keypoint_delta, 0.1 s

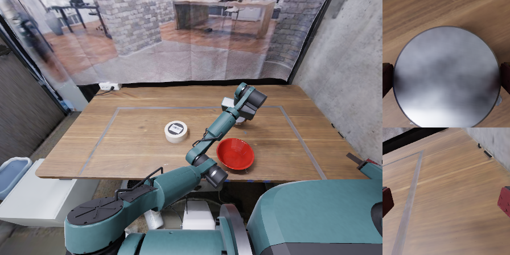R 661 536 316, -1 35 94, 95 31 -10, 86. L 237 560 594, 22 88 42, 89 0 -46, 84. Camera 624, -1 73 68, 100 2 0

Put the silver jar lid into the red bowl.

R502499500500500500500499500 L498491497496499504509500498
